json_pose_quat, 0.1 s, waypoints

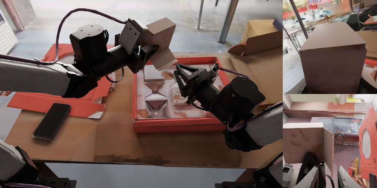R 279 -99 224, 76 63 16, 12 10 -99, 23. L 330 -14 282, 65 -76 -1, -74 -62 -26, 43. Camera -152 -14 579, 69 4 -73, 3 -100 -3
{"right": {"position": [0.279, -0.099, 0.224], "rotation": [0.688, -0.589, 0.274, -0.323], "gripper": 0.023}, "left": {"position": [0.330, -0.014, 0.282], "rotation": [0.211, 0.602, -0.380, 0.670], "gripper": 0.043}}

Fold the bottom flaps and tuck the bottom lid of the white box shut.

{"right": {"position": [0.277, -0.097, 0.223], "rotation": [0.694, -0.588, 0.268, -0.318], "gripper": 0.024}, "left": {"position": [0.331, -0.014, 0.282], "rotation": [0.207, 0.602, -0.382, 0.670], "gripper": 0.037}}
